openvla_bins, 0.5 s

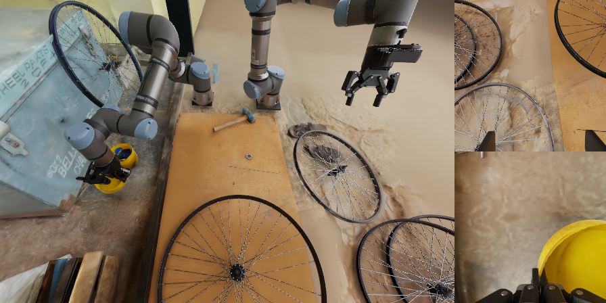R -463 125 805, -2 58 81, -100 -6 1, 3. L 442 -148 593, -3 90 44, -100 -5 2, 88. Camera 831, 3 -58 -81

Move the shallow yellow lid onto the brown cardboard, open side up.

169 110 111 128 128 128 0 128 128 128 128 128 128 255
